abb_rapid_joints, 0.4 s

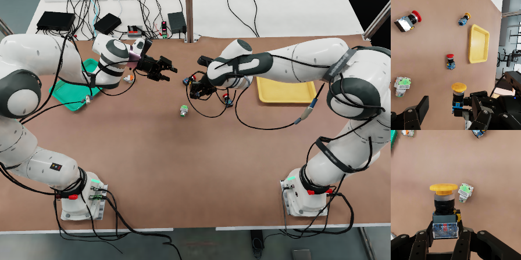R joints 23 11 25 -125 42 152 3, 386 -16 208, -3 53 -85, 15 -84 -53, 39. L joints -17 7 -16 -127 -76 138 25, 466 91 264, 0 -81 -59, 2 -59 81, 69. Camera -245 -17 1117, 44 0 -90, -1 -100 -1
T_ROB_R: MoveAbsJ [23.4,11.1,25.3,-125.5,42.4,152.3,3.3], vmax, fine, tool0;
T_ROB_R: g_MoveTo 39.0;
T_ROB_L: MoveAbsJ [-16.7,6.8,-16.2,-126.5,-76.5,137.6,24.9], vmax, fine, tool0;
T_ROB_L: g_MoveTo 68.8;

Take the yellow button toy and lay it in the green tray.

T_ROB_R: MoveAbsJ [24.3,14.0,24.5,-121.0,43.5,153.7,10.3], vmax, fine, tool0;
T_ROB_R: g_MoveTo 0.2;
T_ROB_L: MoveAbsJ [-18.2,11.0,-17.4,-123.1,-79.2,140.5,27.0], vmax, fine, tool0;
T_ROB_L: g_MoveTo 68.5;
